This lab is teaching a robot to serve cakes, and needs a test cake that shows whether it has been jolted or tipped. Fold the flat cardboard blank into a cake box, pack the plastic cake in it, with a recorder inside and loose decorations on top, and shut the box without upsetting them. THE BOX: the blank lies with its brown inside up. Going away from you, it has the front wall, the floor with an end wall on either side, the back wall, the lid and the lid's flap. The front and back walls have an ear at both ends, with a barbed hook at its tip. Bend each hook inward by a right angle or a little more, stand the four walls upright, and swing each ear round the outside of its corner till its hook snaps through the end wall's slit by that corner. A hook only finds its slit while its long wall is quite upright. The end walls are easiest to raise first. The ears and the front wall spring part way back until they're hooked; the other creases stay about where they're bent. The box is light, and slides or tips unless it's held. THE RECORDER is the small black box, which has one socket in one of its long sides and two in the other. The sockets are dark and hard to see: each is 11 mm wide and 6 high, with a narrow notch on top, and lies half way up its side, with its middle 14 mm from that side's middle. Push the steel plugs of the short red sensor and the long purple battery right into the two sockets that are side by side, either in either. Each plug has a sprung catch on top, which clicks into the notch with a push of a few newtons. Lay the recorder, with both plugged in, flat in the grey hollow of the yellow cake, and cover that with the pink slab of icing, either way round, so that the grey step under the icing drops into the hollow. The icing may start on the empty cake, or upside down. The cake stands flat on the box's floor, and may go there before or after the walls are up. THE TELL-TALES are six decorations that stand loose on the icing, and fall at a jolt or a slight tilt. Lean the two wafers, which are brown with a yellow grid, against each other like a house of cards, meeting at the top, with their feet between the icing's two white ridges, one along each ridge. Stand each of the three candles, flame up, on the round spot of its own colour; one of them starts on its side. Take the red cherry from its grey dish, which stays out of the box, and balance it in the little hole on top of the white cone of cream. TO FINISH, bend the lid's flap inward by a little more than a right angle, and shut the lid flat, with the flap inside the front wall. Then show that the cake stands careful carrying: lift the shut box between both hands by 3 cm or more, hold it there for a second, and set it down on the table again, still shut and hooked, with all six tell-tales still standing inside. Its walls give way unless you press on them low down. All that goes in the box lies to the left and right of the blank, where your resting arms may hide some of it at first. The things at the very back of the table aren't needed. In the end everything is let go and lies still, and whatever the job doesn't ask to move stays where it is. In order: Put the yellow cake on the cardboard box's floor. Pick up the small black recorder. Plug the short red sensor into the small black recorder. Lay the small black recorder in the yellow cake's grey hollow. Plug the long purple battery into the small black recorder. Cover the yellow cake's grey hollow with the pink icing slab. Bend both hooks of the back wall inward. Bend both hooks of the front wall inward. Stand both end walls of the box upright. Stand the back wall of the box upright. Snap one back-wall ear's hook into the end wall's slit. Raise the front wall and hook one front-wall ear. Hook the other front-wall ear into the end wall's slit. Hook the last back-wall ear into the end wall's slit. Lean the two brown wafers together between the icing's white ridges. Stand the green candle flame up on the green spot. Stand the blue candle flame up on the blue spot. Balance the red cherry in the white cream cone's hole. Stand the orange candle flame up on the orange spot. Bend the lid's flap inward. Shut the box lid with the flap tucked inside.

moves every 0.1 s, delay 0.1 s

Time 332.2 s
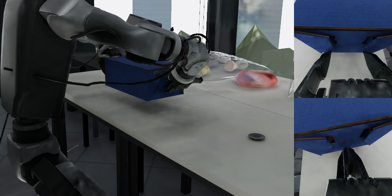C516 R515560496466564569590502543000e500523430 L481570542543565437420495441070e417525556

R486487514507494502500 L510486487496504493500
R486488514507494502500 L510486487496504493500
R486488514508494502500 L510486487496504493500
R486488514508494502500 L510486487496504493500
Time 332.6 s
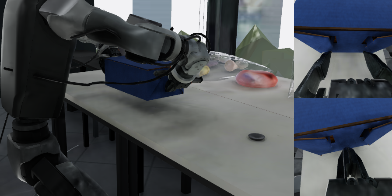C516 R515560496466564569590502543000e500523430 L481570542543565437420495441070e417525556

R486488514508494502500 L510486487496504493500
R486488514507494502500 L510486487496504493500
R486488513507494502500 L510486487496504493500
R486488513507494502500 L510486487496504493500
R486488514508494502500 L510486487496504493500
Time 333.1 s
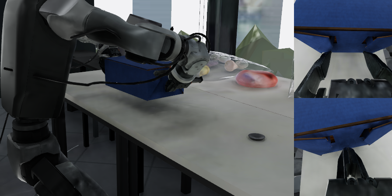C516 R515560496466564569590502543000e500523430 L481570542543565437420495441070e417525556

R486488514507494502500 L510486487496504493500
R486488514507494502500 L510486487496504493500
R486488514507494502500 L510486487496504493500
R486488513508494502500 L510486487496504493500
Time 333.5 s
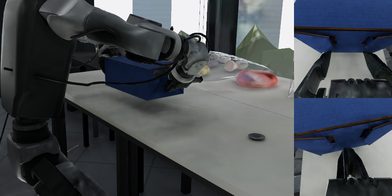C516 R515560496466564569590502543000e500523430 L481570542543565437420495441070e417525556

R486488513508494502500 L510486487496504493500
R486488514508494502500 L510486487496504493500
R486488514507494502500 L510486487496504493500
R486489513507494502500 L510486487496504493500
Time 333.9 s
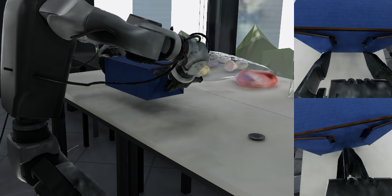C516 R515559496466564569590502543000e500523430 L481570542543565437420495441070e417525556

R486490513507494502500 L510487487496504493500
R486491513507494502500 L510488487496504493500
R486493513507494502500 L509490487496504493500
R486494513507494502500 L509491488496504493500
R487498513507494502500 L509495488496504493500
R486501513507494502500 L509498488496504493500
R486503513506494502500 L508501488497504494500
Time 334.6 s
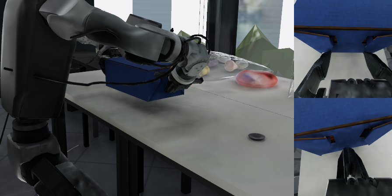C516 R515561496467564569591501542000e500524430 L481571542543564437420495440070e418526556

R486503513506493502500 L508502488498504494500
R486503513507493502500 L508502488498504494500
R486504512507494502500 L508502488497504494500
R486503512506494502500 L509501487497505494500
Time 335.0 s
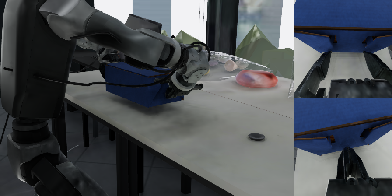C516 R515565496466564569590501543000e500526431 L481575542543564437420495440070e418528555

R486502513506494502500 L509501488497504494500
R486500513507494502500 L508499488497504494500
R486498513507494502500 L508497488497504494500
R486496513507494502500 L508495488497504494500
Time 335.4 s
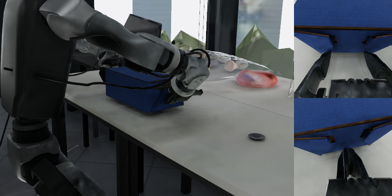C516 R515568496466564569590501543000e500528432 L481579542543564437420495440070e419530555

R486496513506494502500 L508494488497504494500
R486496513506494502500 L508494488497504494500
R486496513506495503500 L508494488497504494500
R486495513506495503500 L508495488497504494500
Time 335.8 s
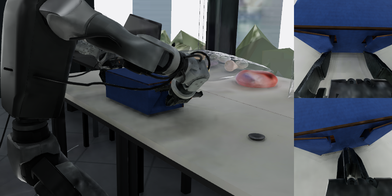C516 R515569496466564569590501543000e500529433 L481580542543564437420495440070e420531554

R485496512506494503500 L508494488497504494500
R485496512506494502500 L507494488498504495500
R485496512505494502500 L507494487498504495500
R485496511505495502500 L506494487498504495500
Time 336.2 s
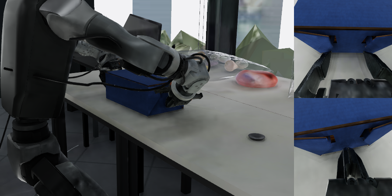C516 R515570496466564569590501543000e499530433 L481581542543564437420496441070e420531554

R486496511505495503500 L506494488497504496500
R487496510504495502500 L505495490498504496500
R489496508504496502500 L504495493498503497500
R491497507503496502500 L503496494499503497500
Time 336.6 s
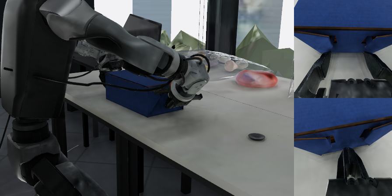C516 R515571496466564569590501543000e499530433 L481581542543564437420496441070e420531554

R492498505503496501500 L502497496499502498500
R494499503502497501500 L501498498500502499500
R496500502501498501500 L500499500
R498501501500499501500 L499500501501501500500
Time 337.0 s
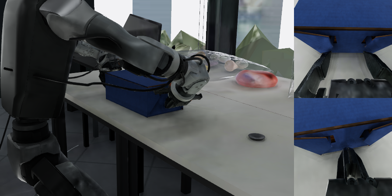C516 R515571496465564569590501544000e499530433 L481581542543564436419496441070e420531554

R500502499499500500500 L498501503
R499502499 L499501503
R498502500 L499500502
R498501500
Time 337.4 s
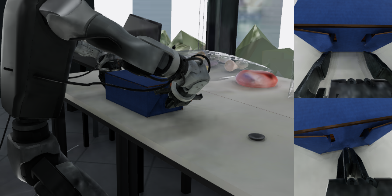C516 R515571495465564569590501544000e499530433 L480581543543564437419496441070e420531554

R497501500
R497501500
R497501501
R497501501
R497501500
R497501501
R497501501
R497501501
R497501501
R497501501
R497501501
R497501501
R498501501
R498501501
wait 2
R503493494 L496493506
R507486488 L492486512500499500500
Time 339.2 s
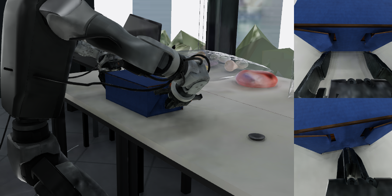C516 R515571495465564568589501545000e499529432 L480581543543565437419497442070e420531554

R509479484502502501514 L489479514499495499500
R508476485505505501510 L490476511497492497500
R505476485506507502526 L488477508495487496500
R503476485507509502519 L489477507494484495500
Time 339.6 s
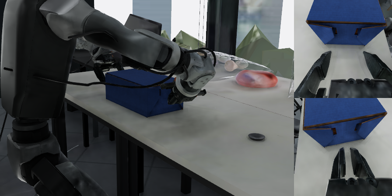C516 R518566489467564570591502541015e498525428 L475575548546565440422497437070e414526555

R502475487508510502531 L490475506493481494500
R502474487508510502522 L491474505493480493500
R502474487509511502531 L491474506494480493500
R503474486509511502521 L491473505494480492500
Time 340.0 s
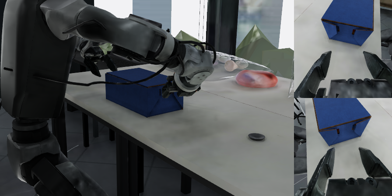C516 R518559482474558577595502530054e495520422 L469569551562560449438496421070e404518554

R502481493507507501511 L497480503495487493500
R502487500505503500500 L502488501497494495500
R502495502 L505494501498498497500
R502498499 L502498501
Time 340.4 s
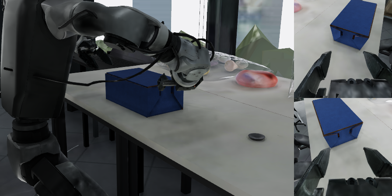C516 R518554479479553582597502523070e492515418 L467563552571555456449497414070e399511552

R503498498 L501499502
R502498499
R503499498 L500500502
R503499498
R503499498 L501500502
R502499499 L500500502
R502499499 L500500502
R501499499 L500500502
R502499499 L500500502
R502499498 L500501502
R502499498 L500500502
R501499499 L500500502
R502499499 L500501502
R502500498 L500501502
R502500498 L500500502
R501499499 L500501502
L500501502
R501500498 L500500502
R502500498 L500500502
R502499498 L500500502
R502499498 L500500502
R502499499 L500500502
R502499499 L500501502
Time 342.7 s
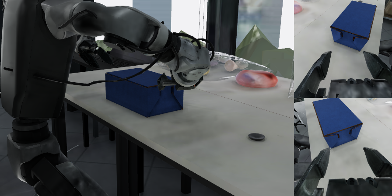C516 R518553479479552583597502523070e492515418 L468562552572554456449497414070e399511552

R502499499 L499501502
R502499499
R502499498
R502499498
